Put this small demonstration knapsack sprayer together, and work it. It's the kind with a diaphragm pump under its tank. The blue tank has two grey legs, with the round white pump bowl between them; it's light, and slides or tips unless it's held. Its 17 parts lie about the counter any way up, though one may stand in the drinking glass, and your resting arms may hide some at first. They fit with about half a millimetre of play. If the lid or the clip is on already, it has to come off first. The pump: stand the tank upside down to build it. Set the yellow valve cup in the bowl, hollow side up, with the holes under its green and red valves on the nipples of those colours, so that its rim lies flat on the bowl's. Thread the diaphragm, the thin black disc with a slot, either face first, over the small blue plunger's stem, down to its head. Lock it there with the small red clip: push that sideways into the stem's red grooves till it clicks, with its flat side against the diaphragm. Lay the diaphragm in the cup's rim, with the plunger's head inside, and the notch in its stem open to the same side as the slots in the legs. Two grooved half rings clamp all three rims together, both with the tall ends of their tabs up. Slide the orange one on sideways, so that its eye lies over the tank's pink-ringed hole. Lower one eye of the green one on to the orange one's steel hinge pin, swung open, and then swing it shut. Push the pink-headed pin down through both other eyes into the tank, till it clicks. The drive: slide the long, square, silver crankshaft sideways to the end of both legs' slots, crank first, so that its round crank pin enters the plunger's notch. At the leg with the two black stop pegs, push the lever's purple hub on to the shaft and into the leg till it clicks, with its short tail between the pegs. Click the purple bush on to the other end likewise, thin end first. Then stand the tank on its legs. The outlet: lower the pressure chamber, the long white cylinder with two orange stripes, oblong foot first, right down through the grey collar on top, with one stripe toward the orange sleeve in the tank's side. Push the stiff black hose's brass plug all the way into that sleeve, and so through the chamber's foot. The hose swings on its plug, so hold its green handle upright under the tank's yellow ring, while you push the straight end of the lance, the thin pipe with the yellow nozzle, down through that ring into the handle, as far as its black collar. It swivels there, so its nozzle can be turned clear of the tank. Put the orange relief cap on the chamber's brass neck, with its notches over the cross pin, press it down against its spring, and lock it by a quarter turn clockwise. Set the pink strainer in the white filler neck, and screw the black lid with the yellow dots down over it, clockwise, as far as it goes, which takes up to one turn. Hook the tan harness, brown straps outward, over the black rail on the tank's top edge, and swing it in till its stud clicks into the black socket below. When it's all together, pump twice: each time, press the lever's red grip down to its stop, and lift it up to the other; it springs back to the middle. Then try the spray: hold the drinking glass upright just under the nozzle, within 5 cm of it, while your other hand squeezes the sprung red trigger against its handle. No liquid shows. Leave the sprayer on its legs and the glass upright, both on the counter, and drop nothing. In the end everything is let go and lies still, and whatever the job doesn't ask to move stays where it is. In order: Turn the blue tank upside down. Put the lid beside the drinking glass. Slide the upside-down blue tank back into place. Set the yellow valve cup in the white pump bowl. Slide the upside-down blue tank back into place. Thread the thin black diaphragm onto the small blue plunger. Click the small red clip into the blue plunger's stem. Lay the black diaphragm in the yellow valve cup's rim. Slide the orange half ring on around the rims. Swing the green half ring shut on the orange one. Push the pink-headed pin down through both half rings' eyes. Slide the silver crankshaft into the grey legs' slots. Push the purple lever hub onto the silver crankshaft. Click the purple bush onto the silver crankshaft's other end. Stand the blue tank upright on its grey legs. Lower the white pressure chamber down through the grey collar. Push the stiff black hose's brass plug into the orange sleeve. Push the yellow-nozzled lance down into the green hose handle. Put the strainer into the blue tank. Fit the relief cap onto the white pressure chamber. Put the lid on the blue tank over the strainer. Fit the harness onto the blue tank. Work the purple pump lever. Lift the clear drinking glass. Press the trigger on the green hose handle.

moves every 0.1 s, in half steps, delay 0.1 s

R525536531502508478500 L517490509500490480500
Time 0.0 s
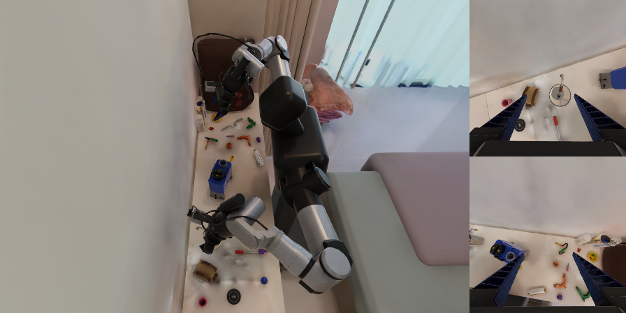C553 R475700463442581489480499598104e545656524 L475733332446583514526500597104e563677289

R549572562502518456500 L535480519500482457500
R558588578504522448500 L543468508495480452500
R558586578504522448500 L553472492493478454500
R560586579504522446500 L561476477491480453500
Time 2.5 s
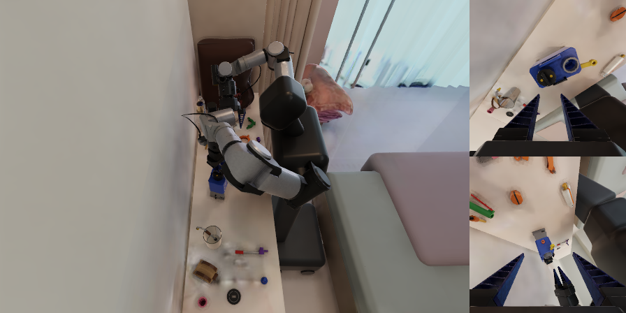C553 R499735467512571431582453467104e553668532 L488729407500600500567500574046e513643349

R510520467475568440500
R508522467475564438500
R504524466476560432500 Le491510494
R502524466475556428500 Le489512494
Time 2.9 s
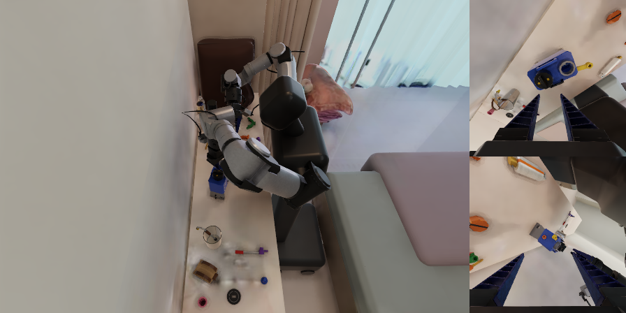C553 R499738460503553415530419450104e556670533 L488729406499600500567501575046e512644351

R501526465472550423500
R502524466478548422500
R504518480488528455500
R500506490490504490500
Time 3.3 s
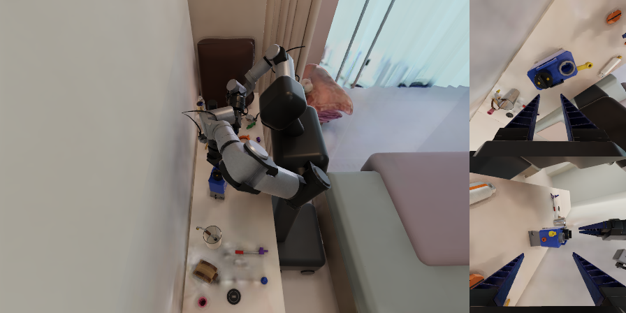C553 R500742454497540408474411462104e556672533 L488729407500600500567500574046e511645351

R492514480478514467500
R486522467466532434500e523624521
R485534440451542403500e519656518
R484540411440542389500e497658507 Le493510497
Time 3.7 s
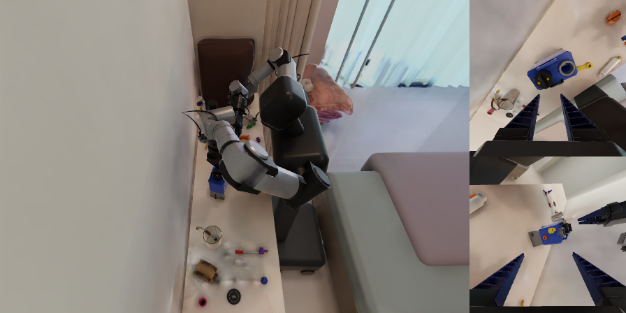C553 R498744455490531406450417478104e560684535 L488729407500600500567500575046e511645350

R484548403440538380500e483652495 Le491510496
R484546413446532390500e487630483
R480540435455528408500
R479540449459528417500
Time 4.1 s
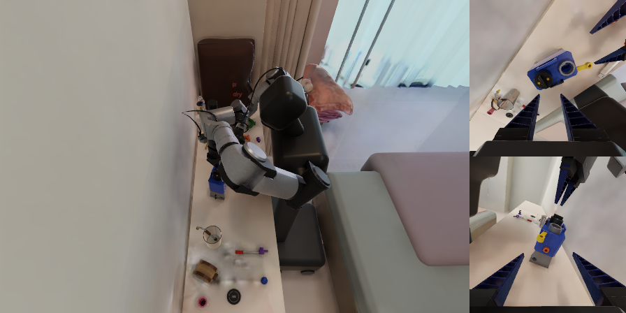C553 R494752439478504402405478520104e560707534 L488729407500600500567500575046e510646350

R489526471478516453500
R500510490494504487500
R498500500e505508497
hold
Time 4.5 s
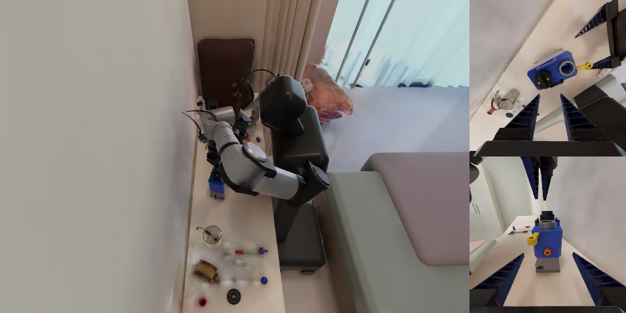C553 R492756435472500404404501528104e560714532 L488729407500600500567500575046e510646350

hold
hold
hold
R496500479
R492500458
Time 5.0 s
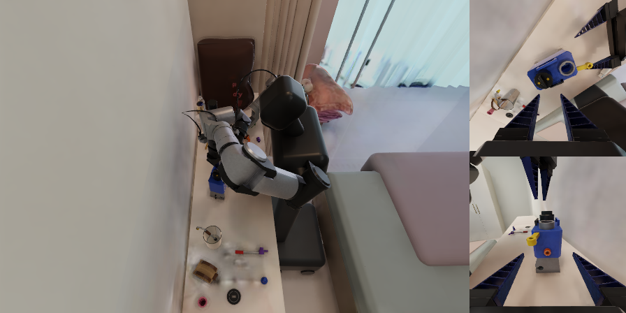C553 R492756434471500404404501529104e559716531 L488729407500600500567500575046e510646350

R487498440
R484498434
R488496447500498502481
R491496464500498502481
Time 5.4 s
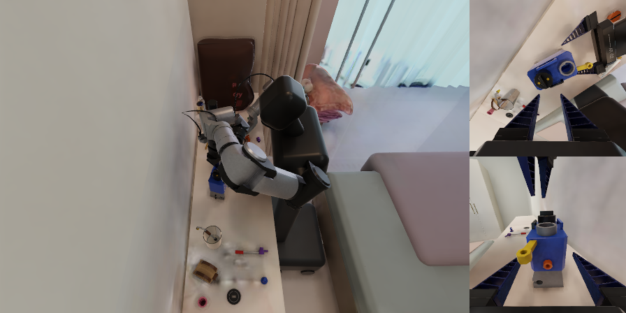C553 R489756422472500404404500528096e556720528 L488729407500600500567500575046e510646350

R495500483500500500489
R499500494
R500500498500500500460
R500500498500500500460
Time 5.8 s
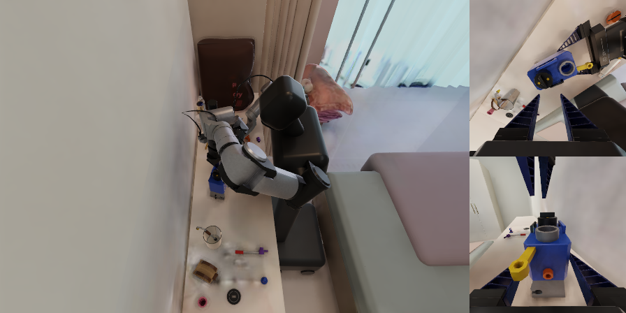C553 R488756420472500404404500528076e554722527 L488729407500600500567500575046e510646350

R500500498500500500460
R500500498500500500460
R500500500500500500460
hold
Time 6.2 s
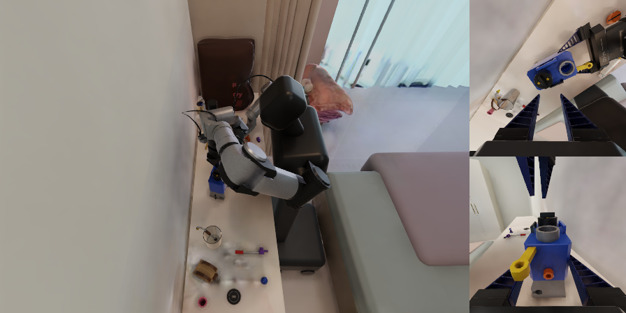C553 R488756420472500404404500528076e556722527 L488729407500600500567500575046e510646350

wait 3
R506496499500508500490
R515490497500516500490
R529490495500530500490
R538492493498542500490
R545494490496546497490
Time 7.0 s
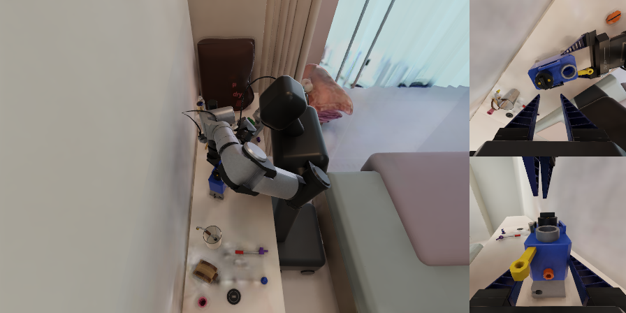C553 R493755419453500412412499547076e570725524 L488729407500600500567500575046e510646350

R541492490498546498490
R526498493498530498490
R513504498496512499490e555512460
R504504499
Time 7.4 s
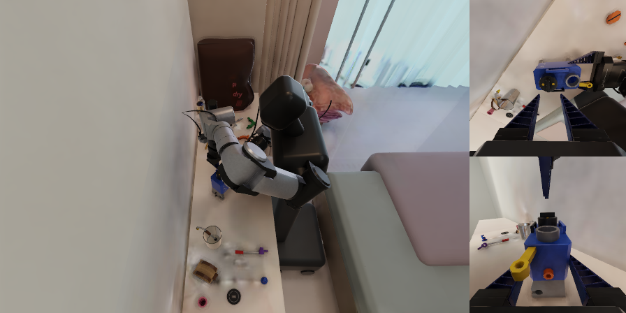C553 R499756418435500424424500565076e592730515 L488729407500600500567500575046e510646350

hold
hold
hold
L499520496498496500477
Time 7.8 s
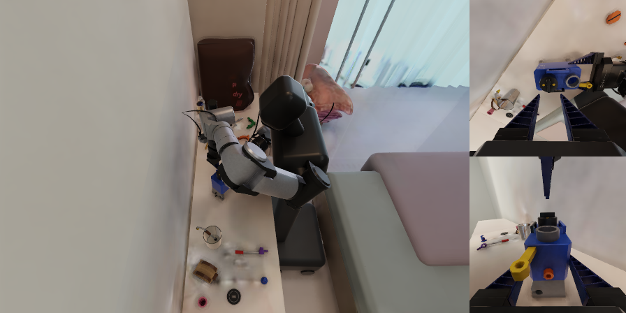C553 R499756418435499424424500565076e593731513 L488729407500600500567500575046e510647350

L498540491498494500477
L502550492498496498487
L503544496
L504530499
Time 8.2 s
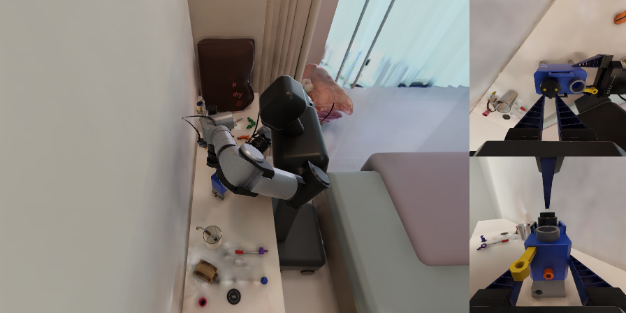C553 R499756418435499424424500565076e593731513 L487737406500600500564500577024e509648350

L504518499
L502508500
L502504500
L500502500500502500477
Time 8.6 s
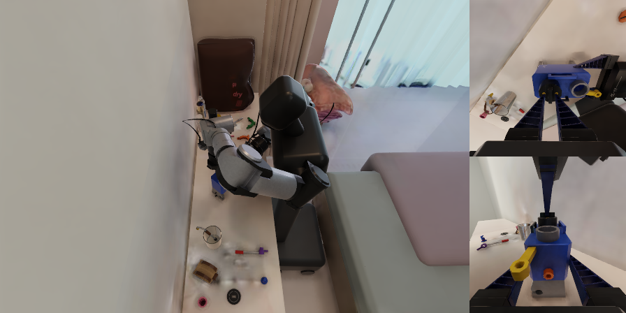C553 R499756418435499424424500565076e593731513 L488739406500600500564500577024e508649350

L500502500500502500477e494508497
L502502500500500500489
L502502500500500500493
L502502500500500500493
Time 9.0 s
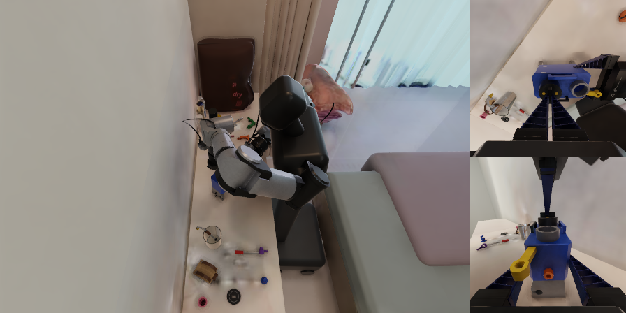C553 R499756418435499424424500565076e593731513 L488739406500600500564500577008e507650350

L502502500500500500493
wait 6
L500500500500466500493
L500500500500430500493
L498500500500454500493
L498500500500490500493
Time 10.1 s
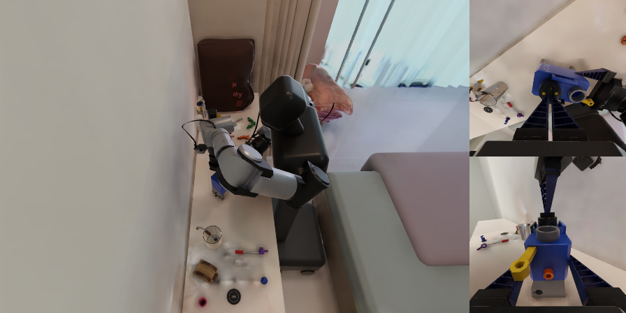C553 R499756418435499424424500565076e593731513 L488739406500600499538501592008e508649350

L500500500500464500493
L500500500500428500493
L498500500500418500493
L500500500500420500493
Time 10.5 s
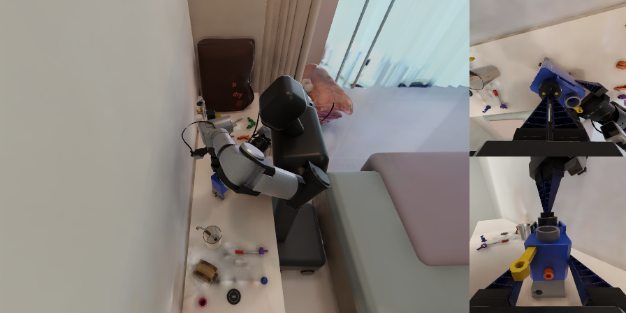C553 R499756418435499424424500565076e593731513 L488738406500600499497501600008e510647350

L500500500500420502493e507494493
L500500500500420502493e506494491
L500500500502420500493
L500500500502420500493
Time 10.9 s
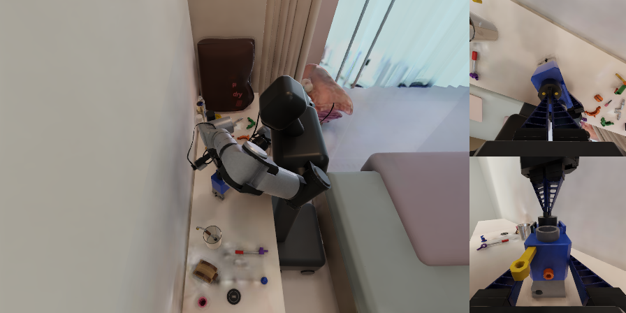C553 R499756418435499424424500565076e593731513 L488738405500600500440500580008e512644350

L500500500500420500493
L500500500500420500493
L500500500500420502493
L502500500500420502493e512490502
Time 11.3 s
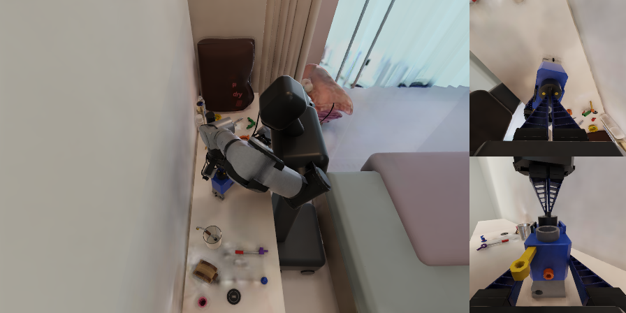C553 R499756418435499424424501565076e593731513 L488738405500600500405500530008e515641350

L500500500500420500493e508492502
L500500500500420500493
L500500500500418500493
L500500500500420502493
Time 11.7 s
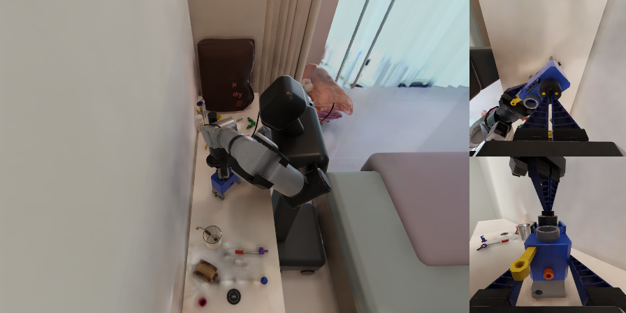C553 R499756418435499424424501565076e593731513 L488738405500600500405500470008e519638352

L500500500500420502493e512490511
L500500500500420500493e509494508
L500500500500420500493
L500500500500420500493
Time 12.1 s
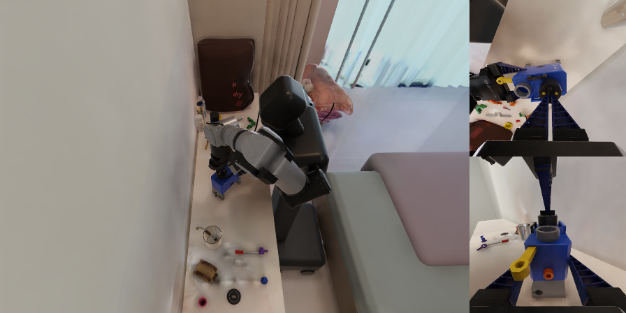C553 R499756418435499424424501565076e593731513 L488737405500600500440500420008e522635355

L500500500500454502493
L500500500500490502493e496502497
Le492506490
hold
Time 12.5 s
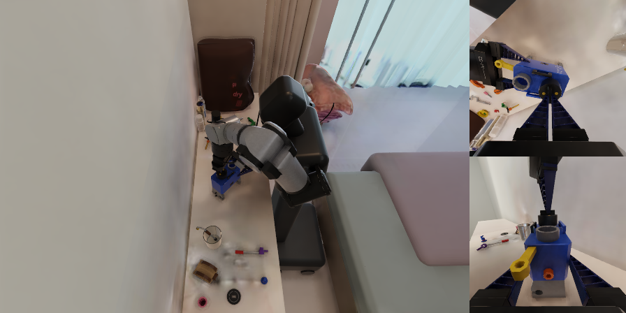C553 R499756418435499424424501565076e593731513 L488737405499600500456499410008e524634357

hold
hold
L500490500
L500478500
L498470500
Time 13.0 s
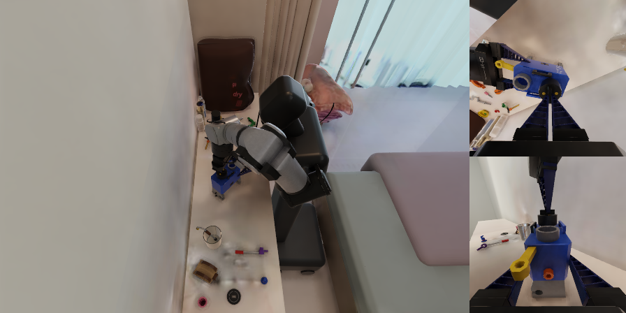C553 R499756418435499424424500565076e593731513 L488736405500600500456500410008e523634356

L498470502e494506478
L497480504e489508482
L501492504
hold
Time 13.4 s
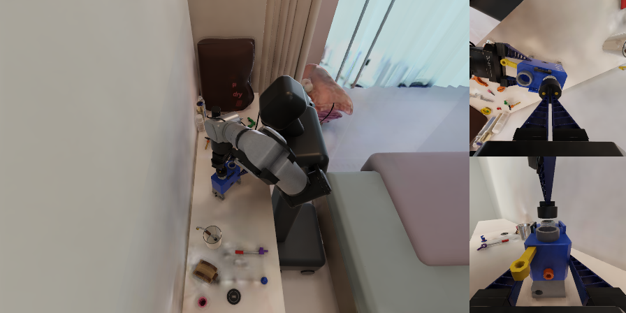C553 R499756418435499424424500565076e593731513 L488732405500600500456500410008e522635352

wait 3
L482490476500520500493
L467480451500540500493
L453506426502562502493
L450536413504582509493
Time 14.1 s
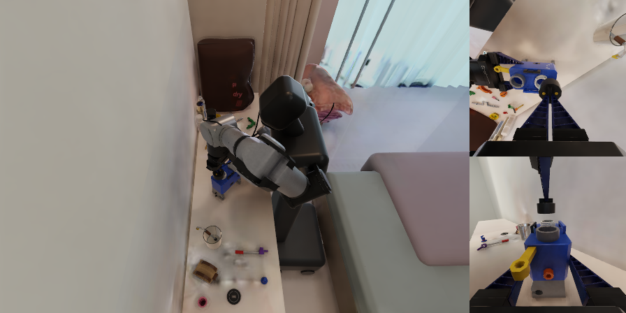C553 R499756418435499424424500565076e593731513 L482730396497600500432498427008e521638343

L467572408505586507493e482558393
L482590413505584505493
L499602422500580498493
L506604428495576495493
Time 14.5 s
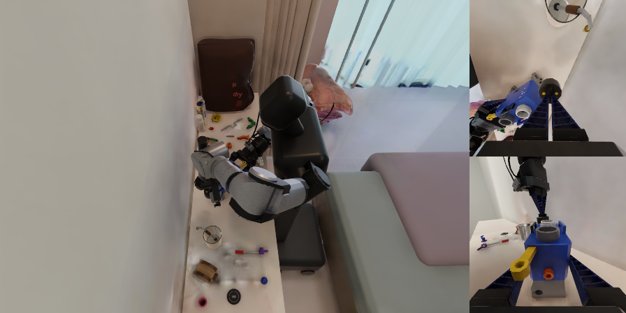C553 R499756418435499424424500565076e593731513 L475746378494600505402495483008e517649326

L507604434493570493493
L506602438493564493493
L502588460494538497493
L504576480496516497493
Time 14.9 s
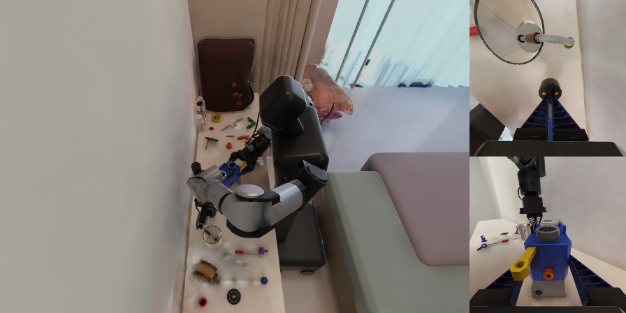C553 R499756418435499424424500565076e593731513 L476766367499600502404498526008e513659321

L503542494498506498493
L501514496
hold
hold
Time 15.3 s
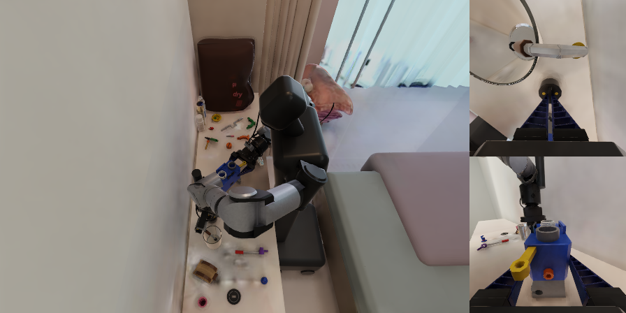C553 R499756418435499424424500565076e593731513 L477771366500600501404499529008e510662322

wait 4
L500506500
L500508500
L500510498498498500493
L500510498
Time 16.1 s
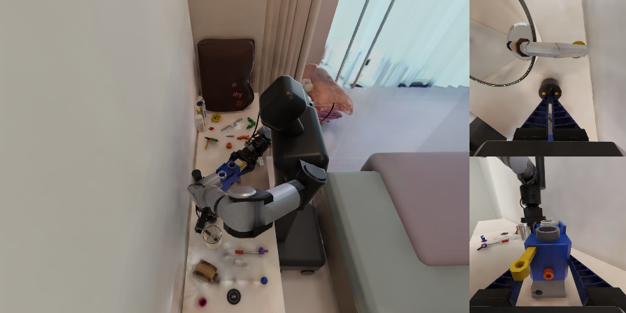C553 R499756418435499424424500565076e593731513 L476772366500600501404499529008e510662322

L500506498
hold
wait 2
L500500500500500500514
L500500500500500498514
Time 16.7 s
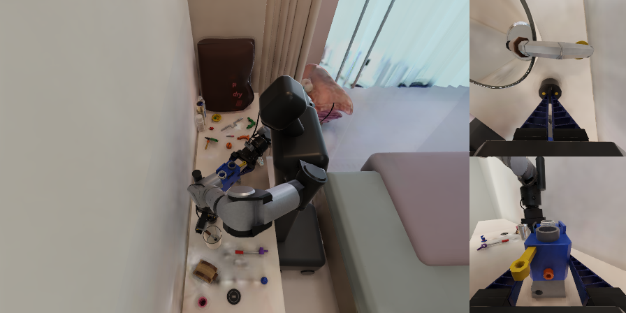C553 R499756418435499424424500565076e593731513 L476773366500600501404499528010e509663323

L500500500500500500511
hold
hold
hold
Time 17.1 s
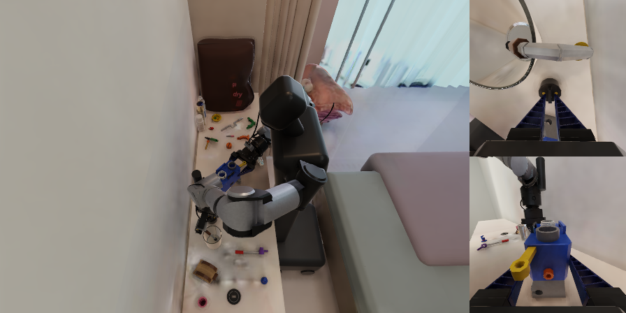C553 R499756418435499424424500565076e593731513 L476773366500600501404500528020e510662322

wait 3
L500472500
L500442500
L510414514507528505508
L524404525512554511508
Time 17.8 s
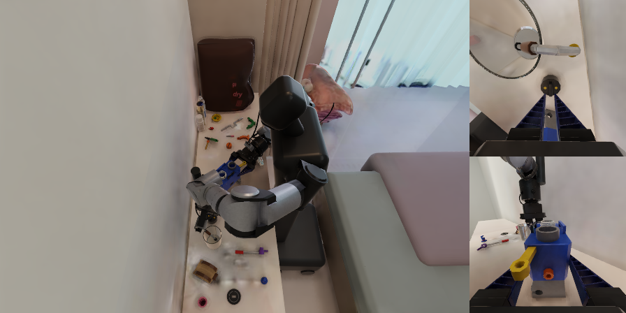C553 R499756418435499424424500565076e593731513 L477763367499600502407498536023e514659319

L538404538517578518517
L544408547521594520513
L544416549521600520521
L537422550520600522515
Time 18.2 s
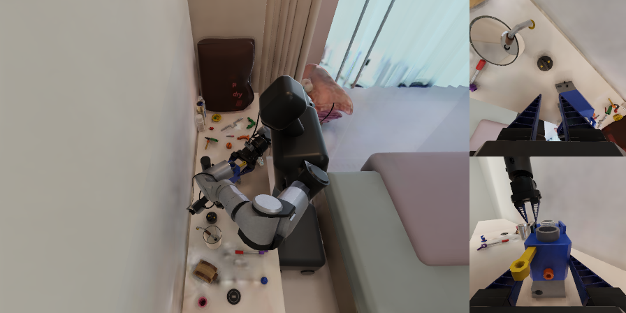C553 R499756418435499424424500565076e593731513 L485744375493598519449480583045e524656311

L530434555519602526521
L522442557519602528514
R498472500504500503490 L513454560517596530520
R498444500505498507490 L503460560519592530514
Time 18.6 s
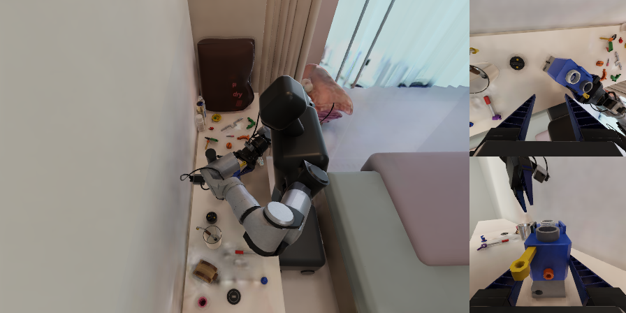C553 R499755418435501424424500565076e593730514 L490732387494593537524465590071e527657308

R497438495514488535490 L502464562519594530520
R498444489523480561490 L500466563520592532514
R494464489534474580490 L500466565520594532520
R494472487538470589490 L500466565520596532514
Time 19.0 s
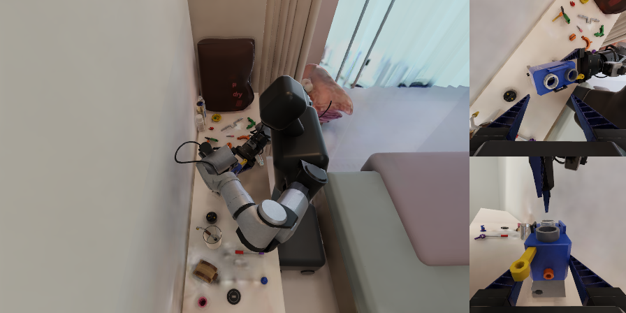C553 R499748417445493416424462553076e588730516 L491725400505586550584469544096e522658311

R492478488537470593490 L497480538513554519508
R492478490535470592490 L496494511504512503500
R492478490533472594490
R494478491531472595490
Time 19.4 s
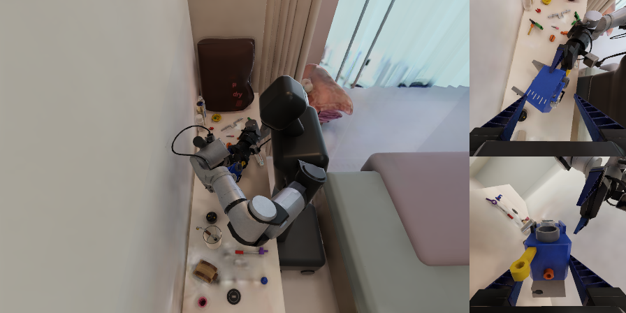C553 R498746415471491405461410521076e578736515 L491723405511584553594474522103e517660314

R493480493524474598490
R491480492521474602490
R491480494515474601490
R491478496509474600490
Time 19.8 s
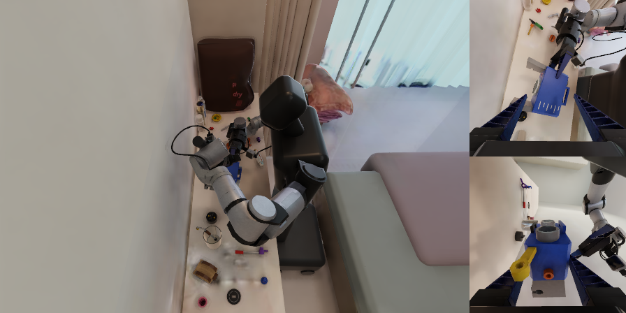C553 R497745414495495400529404503076e564743511 L491723405511584553594474522103e517660315

R489480496503476602490
R488482498498474606490
R487480502490472604490
R485480503486472603490
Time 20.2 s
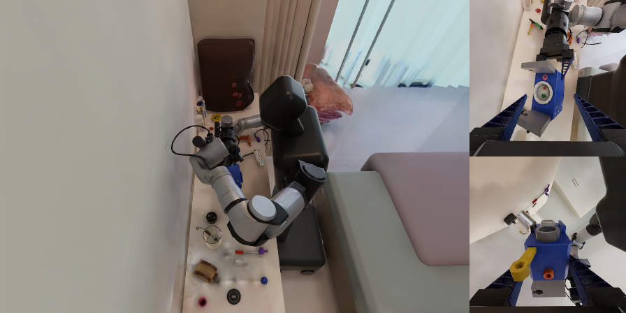C553 R495743414516499401585450514076e549746504 L491723405511584553594474522103e517660315

R489484502491484559490
R494486499497494516490
R502492498
R504490499
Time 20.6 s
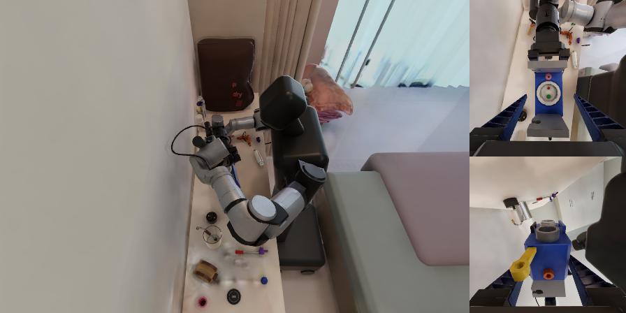C553 R493742414522501402594473521076e541746501 L491723405511584553594474522103e517660315

R504490499
R504490499
R504490499
R504490499
R504490499
R502492500
